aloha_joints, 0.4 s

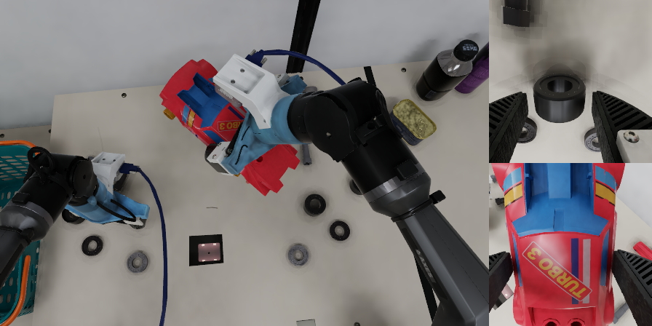R joints 23 100 -99 17 61 -29, 408 -52 228, 39 44 -81, 73 -68 -1, 95. L joints -16 107 -74 0 66 0, 320 204 29, -9 2 -100, -25 -97 0, 59. Camera 169 -44 723, 33 -3 -94, -11 -99 -1
[-0.288, 1.865, -1.286, -0.005, 1.155, -0.005, 0.62, 0.393, 1.739, -1.729, 0.290, 1.063, -0.499, 0.99]

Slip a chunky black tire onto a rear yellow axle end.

[-0.288, 1.711, -1.070, -0.005, 0.901, -0.004, 0.62, 0.393, 1.739, -1.729, 0.290, 1.062, -0.499, 0.56]
